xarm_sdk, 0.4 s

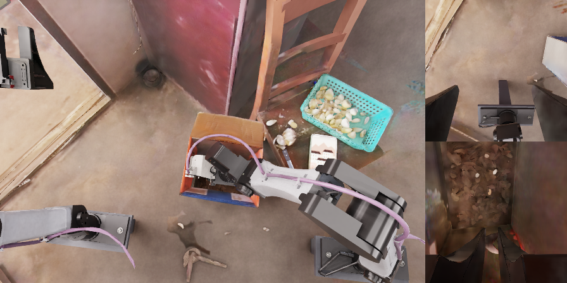R 201 7 -82, 14 43 -89, 99 -3 14, 14. L 280 407 309, 46 0 -89, 1 -100 1, 87. Camera 67 -1 735, 27 7 -96, 10 -99 -4
right.set_servo_cartesian([201.2, 6.6, -82.2, 170.9, -25.6, 92.2])
right.set_gripper_position(132)
left.set_servo_cartesian([279.8, 406.8, 308.6, 179.6, -27.4, 0.5])
left.set_gripper_position(850)

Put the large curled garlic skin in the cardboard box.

right.set_servo_cartesian([199.6, -37.4, -126.3, 172.1, -13.2, 89.4])
right.set_gripper_position(69)
left.set_servo_cartesian([279.9, 406.8, 308.7, 179.6, -27.4, 0.5])
